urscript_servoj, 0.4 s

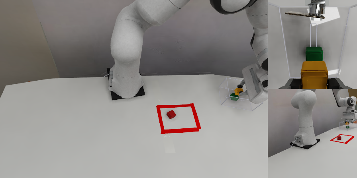R joints 72 37 1 -103 2 120 50, 549 -163 80, -33 14 -93, -39 -92 0, 31. Camera -115 -508 728, 17 56 -81, 97 -22 6
servoj([1.2637, 0.6508, 0.0096, -1.8017, 0.0363, 2.0880, 0.8647])
rq_move(155)

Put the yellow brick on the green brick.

servoj([1.2641, 0.6746, 0.0095, -1.7940, 0.0363, 2.1049, 0.8656])
rq_move(171)
